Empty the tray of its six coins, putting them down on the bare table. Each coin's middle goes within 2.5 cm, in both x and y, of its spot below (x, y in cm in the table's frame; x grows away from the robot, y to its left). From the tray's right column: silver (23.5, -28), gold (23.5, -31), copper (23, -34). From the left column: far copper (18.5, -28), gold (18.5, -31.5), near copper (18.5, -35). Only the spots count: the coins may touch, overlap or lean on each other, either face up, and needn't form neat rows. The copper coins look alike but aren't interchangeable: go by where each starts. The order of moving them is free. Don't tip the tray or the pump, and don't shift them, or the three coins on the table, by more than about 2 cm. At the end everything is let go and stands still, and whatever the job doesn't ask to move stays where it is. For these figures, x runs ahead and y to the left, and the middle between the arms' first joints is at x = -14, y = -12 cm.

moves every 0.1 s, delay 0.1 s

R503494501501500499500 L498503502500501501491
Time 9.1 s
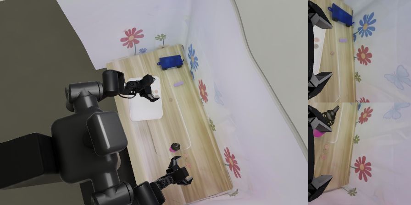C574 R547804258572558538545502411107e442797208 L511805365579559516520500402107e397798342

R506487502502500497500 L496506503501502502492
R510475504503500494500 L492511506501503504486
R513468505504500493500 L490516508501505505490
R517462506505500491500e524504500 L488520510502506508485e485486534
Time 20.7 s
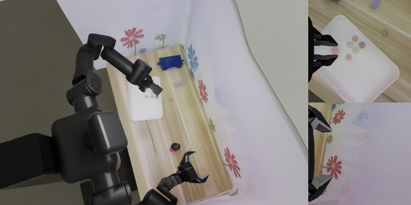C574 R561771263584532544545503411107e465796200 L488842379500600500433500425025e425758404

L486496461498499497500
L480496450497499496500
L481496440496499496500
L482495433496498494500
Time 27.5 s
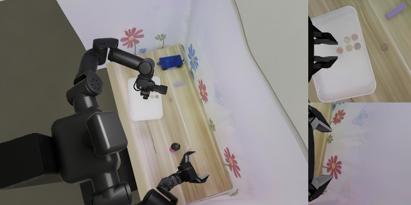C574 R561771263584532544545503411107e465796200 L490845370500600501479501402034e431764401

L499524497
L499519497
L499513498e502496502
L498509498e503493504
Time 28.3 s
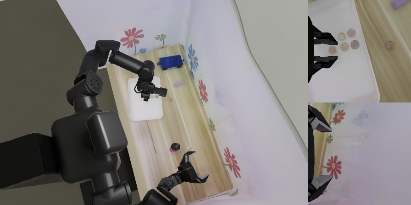C574 R561771263584532544545503411107e465796200 L490855369500600500479500402034e432766400

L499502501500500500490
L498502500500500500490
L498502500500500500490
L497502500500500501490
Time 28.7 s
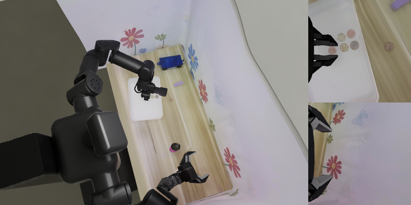C574 R561771263584532544545503411107e465796200 L491855370501600500479500402026e432765400

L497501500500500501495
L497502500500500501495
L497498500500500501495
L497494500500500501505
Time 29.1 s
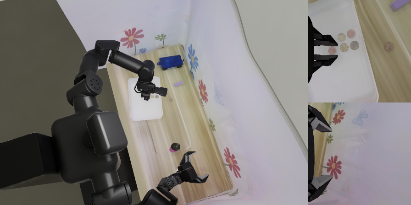C574 R561771263584532544545503411107e465796200 L490855370500600500479500402025e432765400

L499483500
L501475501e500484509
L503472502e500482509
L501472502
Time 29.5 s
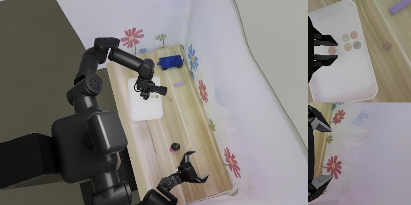C574 R561771263584532544545503411107e465796200 L490848369499600499480499402025e432762402

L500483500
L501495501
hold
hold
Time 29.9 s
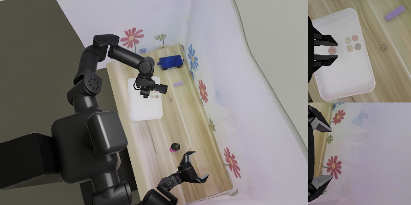C574 R561771263584532544545503411107e465796200 L490842370500600500479500402025e432759403

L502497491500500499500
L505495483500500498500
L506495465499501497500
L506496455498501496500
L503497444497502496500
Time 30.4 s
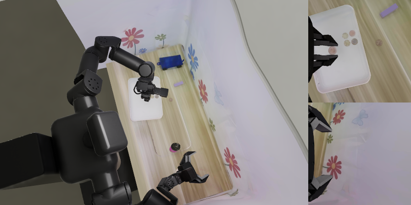C574 R561771263584532544545503411107e465796200 L492841361503600500480501402025e434761402

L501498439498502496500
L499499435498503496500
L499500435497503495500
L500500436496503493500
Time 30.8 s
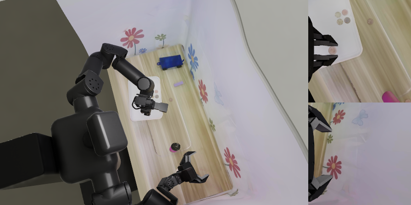C574 R561771263584532544545503411107e465796200 L494840337511599498478501402025e439770396

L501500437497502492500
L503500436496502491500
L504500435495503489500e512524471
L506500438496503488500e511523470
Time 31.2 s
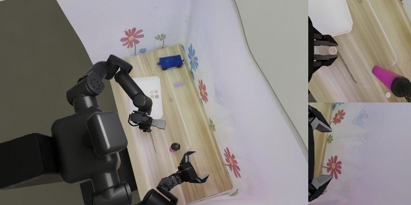C574 R561771263584532544545503411107e465796200 L496840312524597494476500403025e443781385

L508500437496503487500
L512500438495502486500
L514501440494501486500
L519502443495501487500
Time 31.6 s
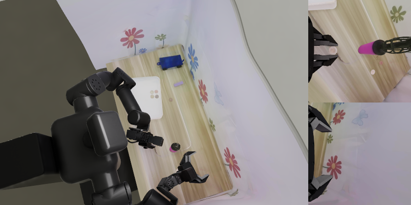C574 R561771263584532544545503411107e465796200 L502839288545589488473500404025e447790370

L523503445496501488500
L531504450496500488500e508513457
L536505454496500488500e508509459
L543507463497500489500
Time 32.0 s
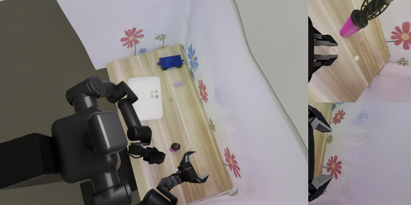C574 R561771263584532544545503411107e465796200 L514840266561577482472499404025e451796354

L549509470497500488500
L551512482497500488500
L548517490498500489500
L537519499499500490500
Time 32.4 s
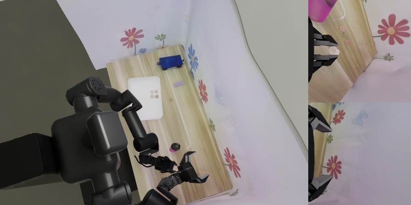C574 R561771263584532544545503411107e465796200 L534844254574564477472499404025e456796343

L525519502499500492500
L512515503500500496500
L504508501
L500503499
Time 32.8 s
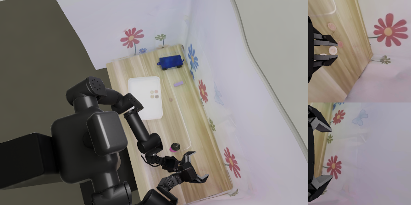C574 R561771263584532544545503411107e465796200 L544850255579556477471501404025e458795339

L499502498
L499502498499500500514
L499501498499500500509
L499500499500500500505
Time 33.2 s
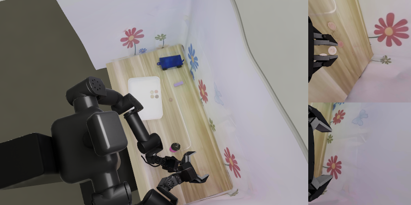C574 R561771263584532544545503411107e465796200 L544851255579556476471500404031e458795339

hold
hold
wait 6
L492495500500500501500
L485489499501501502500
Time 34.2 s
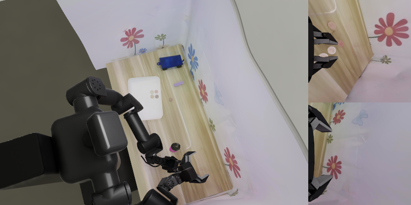C574 R561771263584532544545503411107e465796200 L543851255579556477471500404034e458795339

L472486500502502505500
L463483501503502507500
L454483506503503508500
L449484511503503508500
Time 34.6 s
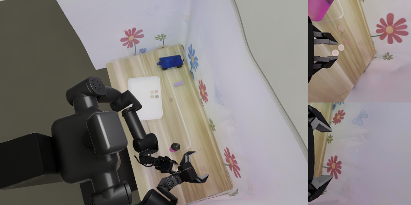C574 R561771263584532544545503411107e465796200 L530845255574563477469502405034e455796345

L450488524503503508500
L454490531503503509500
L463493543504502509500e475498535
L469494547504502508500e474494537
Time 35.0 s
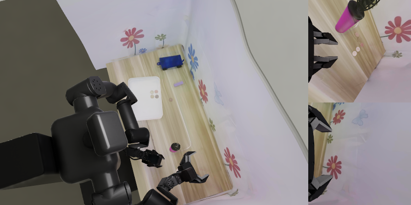C574 R561771263584532544545503411107e465796200 L510840266564573478464503407034e448796357

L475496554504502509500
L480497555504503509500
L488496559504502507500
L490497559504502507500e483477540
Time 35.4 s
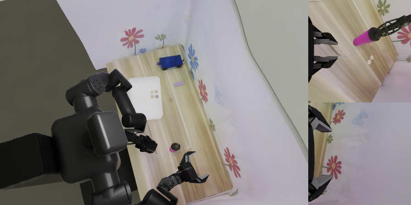C574 R561771263584532544545503411107e465796200 L500839287553583480460503409034e441790373

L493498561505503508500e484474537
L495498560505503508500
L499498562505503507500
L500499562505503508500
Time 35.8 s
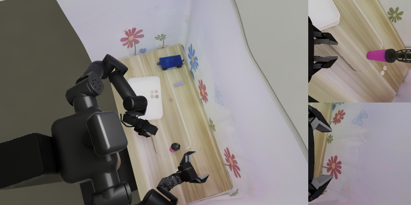C574 R561771263584532544545503411107e465796200 L495839310540590482454503411034e435779389

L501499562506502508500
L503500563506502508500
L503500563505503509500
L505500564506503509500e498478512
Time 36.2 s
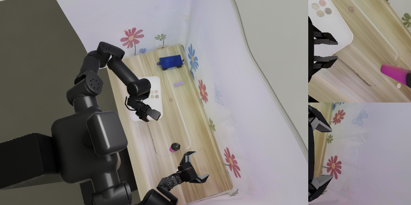C574 R561771263584532544545503411107e465796200 L494840334527595486448502414034e433766399

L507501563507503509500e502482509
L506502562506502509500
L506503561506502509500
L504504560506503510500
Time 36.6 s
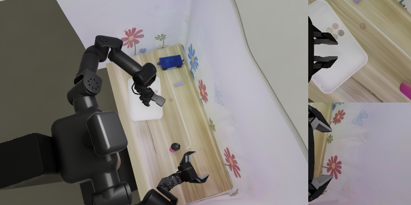C574 R561771263584532544545503411107e465796200 L496841359512599493443501418034e434759403

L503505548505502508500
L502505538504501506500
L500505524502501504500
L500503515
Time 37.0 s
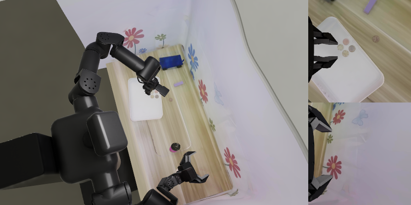C574 R561771263584532544545503411107e465796200 L497844376501600499440500420034e437754405

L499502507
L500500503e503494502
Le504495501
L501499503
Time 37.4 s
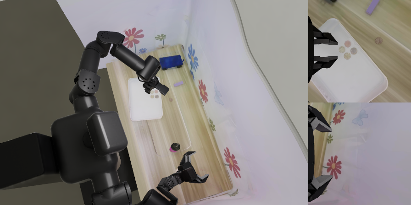C574 R561771263584532544545503411107e465796200 L497845378500600499440499420034e437752405

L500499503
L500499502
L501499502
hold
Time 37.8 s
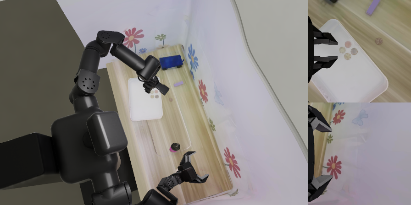C574 R561771263584532544545503411107e465796200 L497845379500600499440500420034e438752405

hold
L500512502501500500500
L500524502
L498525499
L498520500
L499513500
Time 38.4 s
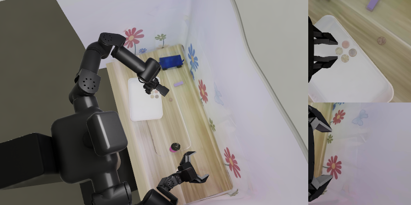C574 R561771263584532544545503411107e465796200 L497852380501600500440501420034e438754404

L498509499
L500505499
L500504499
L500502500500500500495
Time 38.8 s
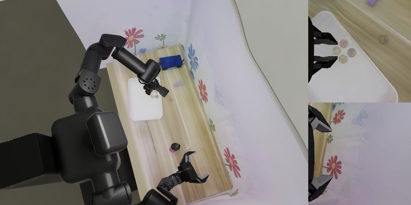C574 R561771263584532544545503411107e465796200 L497855380500600500440500420034e439756403

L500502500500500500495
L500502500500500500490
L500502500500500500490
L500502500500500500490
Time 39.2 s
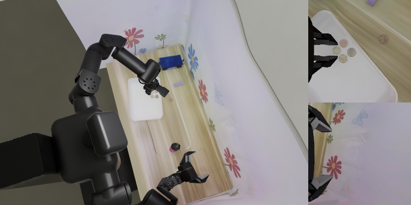C574 R561771263584532544545503411107e465796200 L497855379500600500440500420029e439756403

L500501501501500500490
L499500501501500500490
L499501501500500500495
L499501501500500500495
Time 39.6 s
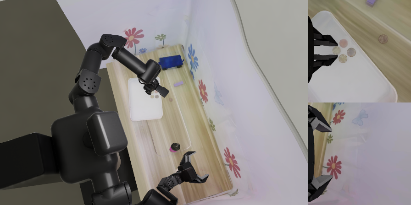C574 R561771263584532544545503411107e465796200 L497855379500600500440500420025e439756403

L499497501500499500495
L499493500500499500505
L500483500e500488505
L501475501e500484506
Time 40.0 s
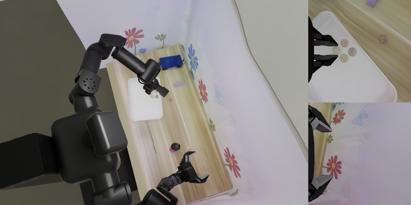C574 R561771263584532544545503411107e465796200 L496853379500600500440500420025e439755404

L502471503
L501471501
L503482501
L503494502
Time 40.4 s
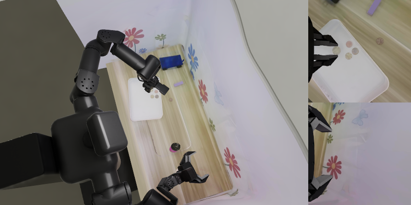C574 R561771263584532544545503411107e465796200 L496843379500600500440500420025e438750406

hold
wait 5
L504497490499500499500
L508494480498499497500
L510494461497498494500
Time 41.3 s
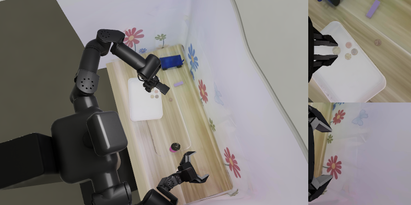C574 R561771263584532544545503411107e465796200 L497841377501600500441501419025e438750406

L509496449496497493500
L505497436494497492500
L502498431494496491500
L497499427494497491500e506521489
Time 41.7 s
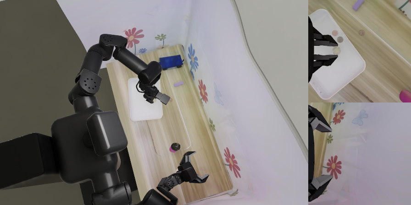C574 R561771263584532544545503411107e465796200 L501839356514599495446504416025e441757402

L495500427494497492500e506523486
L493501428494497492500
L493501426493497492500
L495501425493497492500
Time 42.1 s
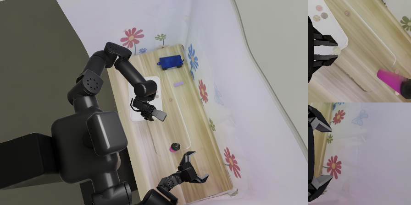C574 R561771263584532544545503411107e465796200 L501839328528595490452505413025e443768395

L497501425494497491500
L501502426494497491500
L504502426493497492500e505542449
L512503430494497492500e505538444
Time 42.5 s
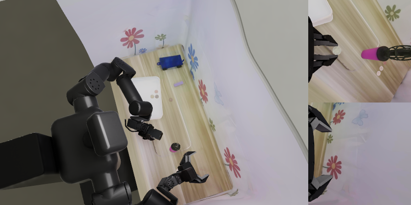C574 R561771263584532544545503411107e465796200 L502839298543589484457505410025e447783381

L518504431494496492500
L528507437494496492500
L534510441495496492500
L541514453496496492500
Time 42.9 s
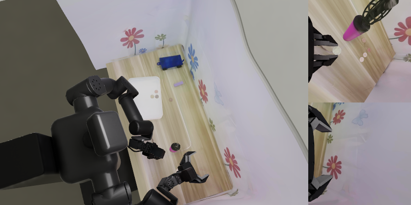C574 R561771263584532544545503411107e465796200 L512841272556581480463502407025e451794359

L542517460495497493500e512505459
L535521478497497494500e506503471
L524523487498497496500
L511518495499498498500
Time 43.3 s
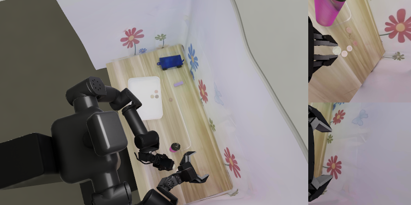C574 R561771263584532544545503411107e465796200 L528847258565573478468500405025e455796345

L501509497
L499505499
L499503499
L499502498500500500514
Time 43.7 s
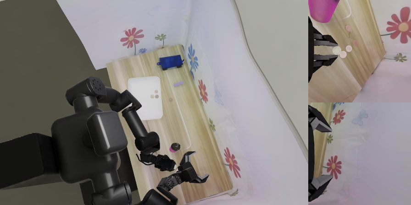C574 R561771263584532544545503411107e465796200 L530851257566572478469500405025e455796343

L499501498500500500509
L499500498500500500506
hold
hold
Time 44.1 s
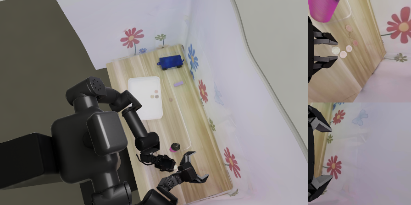C574 R561771263584532544545503411107e465796200 L530852257566572479469500405034e455796343

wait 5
L495492503500500502500
L490484507500499503500
L477480514501498505500
L464480520501498508500
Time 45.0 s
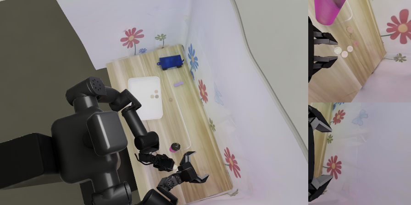C574 R561771263584532544545503411107e465796200 L526847259564574480470500405034e454796345

L455483528501498509500
L452485536501498509500
L453491544501498510500
L459493549502498510500
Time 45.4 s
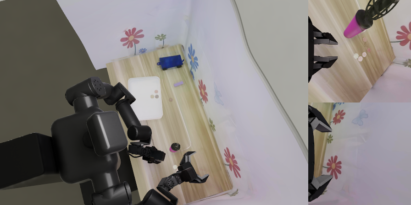C574 R561771263584532544545503411107e465796200 L508841272554583484473499404034e444797356

L467495555502497510500e467492535
L473496558502497510500e468488537
L481498563502496510500
L487499566503497510500
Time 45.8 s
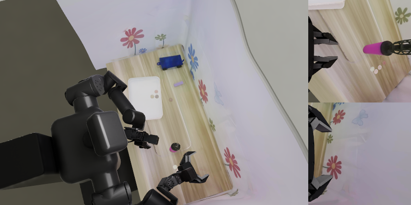C574 R561771263584532544545503411107e465796200 L494840294540591488476497403034e433793371

L494499568503497509500
L500499568503497509500
L505500569503497509500
L508501570503497509500
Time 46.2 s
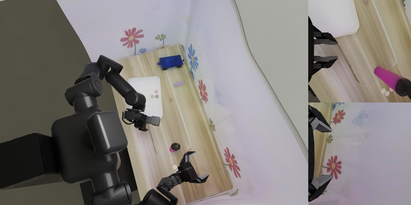C574 R561771263584532544545503411107e465796200 L491840321526596492480497402034e429781388

L511501570504496509500
L513501569504496509500
L513502567503497509500
L514503567503497509500
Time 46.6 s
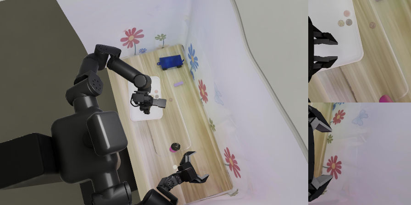C574 R561771263584532544545503411107e465796200 L494842348512599496484498401034e431770397

L512503555503497508500
L510503543502497506500
L505503524501498504500
L502503515
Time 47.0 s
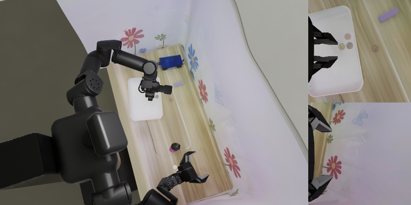C574 R561771263584532544545503411107e465796200 L498844368501600500487500401034e436766399

L501502505
Le502494503
Le502494503
L500498502
